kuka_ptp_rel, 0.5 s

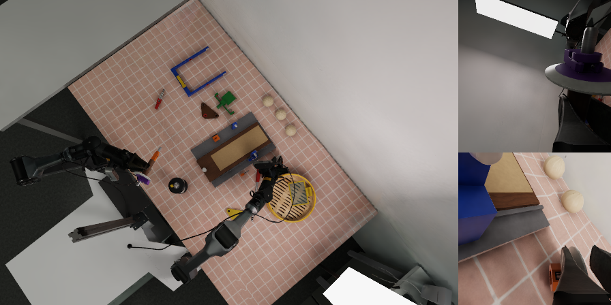R joints 4 137 -96 -73 -19 18, 622 -191 49, 79 36 -50, 61 -51 60, 25. L joints -15 41 -21 68 -50 7, 167 89 322, 48 -87 10, -23 -24 -94, 20. Camera 341 -178 1400, 9 11 -99, 78 -63 0

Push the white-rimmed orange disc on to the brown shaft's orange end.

R: PTP_REL {A1 -0.01, A2 0.15, A3 -0.19, A4 -0.10, A5 0.02, A6 0.23}
R: GRIP(0.0)
L: GRIP(0.0)
